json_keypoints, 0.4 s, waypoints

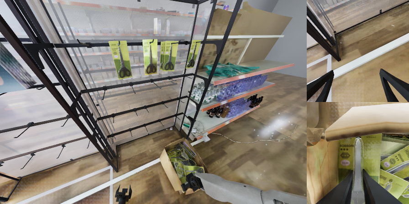R 313 -287 221, 17 6 -98, 96 22 18, 19. L 397 294 147, 93 -2 -37, -14 -95 -28, 89. Base. Head -9 35. Camera 158 51 1257, 80 -13 -58, -17 -99 -1
{"right": {"points": [292.6, -294.3, 339.1, 294.6, -291.3, 217.6, 331.8, -282.8, 224.6]}, "left": {"points": [285.5, 296.6, 191.3, 389.3, 241.8, 131.3, 404.4, 345.6, 162.2]}, "base": [0.0, 0.0, 0.000], "head": [-0.155, 0.617]}

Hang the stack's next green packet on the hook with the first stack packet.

{"right": {"points": [318.7, -321.4, 486.7, 330.7, -315.4, 367.1, 349.8, -310.7, 370.9]}, "left": {"points": [285.5, 296.7, 191.4, 389.3, 241.8, 131.5, 404.5, 345.5, 162.3]}, "base": [0.0, 0.0, 0.001], "head": [-0.155, 0.616]}
